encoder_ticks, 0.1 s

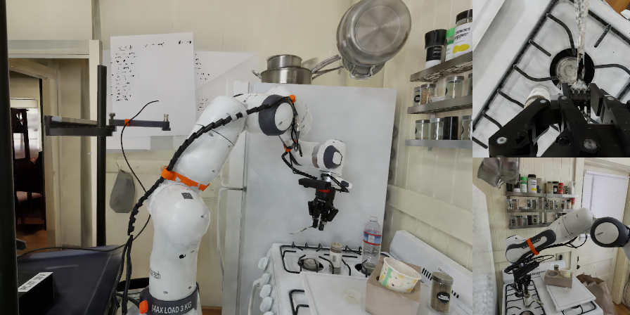R joints 14 29 14 -92 -6 108 13, 560 270 139, -21 -8 -98, -26 96 -3, 27. Camera -8 -597 479, 24 97 -8, 97 -24 5
2205,2377,2206,999,1985,3272,2197,27

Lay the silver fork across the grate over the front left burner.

2226,2411,2218,1017,1995,3274,2207,0
